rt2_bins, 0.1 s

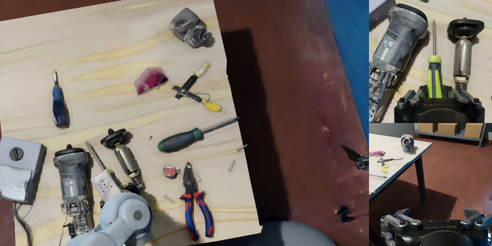R 291 -327 93, 77 23 -60, 25 -97 -4, 103. L 393 260 24, 32 6 -95, 18 -98 0, 32. Camera 207 160 1242, 23 -10 -97, -39 -92 0

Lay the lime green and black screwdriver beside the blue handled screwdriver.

0 128 128 128 128 128 128 0 127 128 146 128 128 128 255
